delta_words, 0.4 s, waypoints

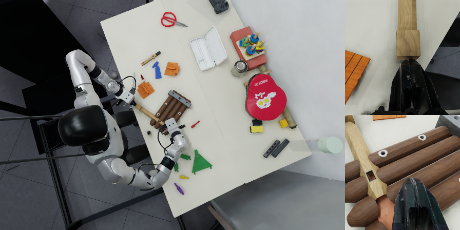R -18 1002 162, -35 55 76, 90 -4 44, 0. L -205 1013 250, 56 72 -41, -58 -1 -82, 0. Camera 1040, 0 98 19, 100 0 0

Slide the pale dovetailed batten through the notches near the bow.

R left 2 down 10 near 5 tipnear 2 cw 1 tipleft 1 L right 14 up 4 near 8 ccw 1 tipright 1
